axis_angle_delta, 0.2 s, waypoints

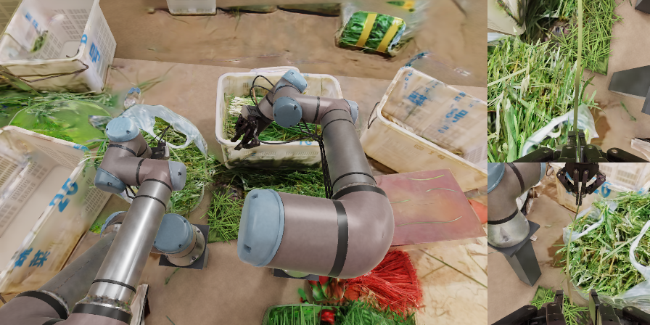R 339 48 601, -28 55 -79, 89 45 0, 32. L 211 340 519, -1 0 -100, -95 -31 1, 5. Camera -140 -5 1378, 46 2 -89, 9 -100 2

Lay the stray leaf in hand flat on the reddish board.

right position: -1.7 9.0 -3.5; rotation: 0.04 0.09 -0.99 3.7
left position: 4.8 -8.8 0.9; rotation: -0.01 -0.01 1.00 5.8; gripper: 0.0
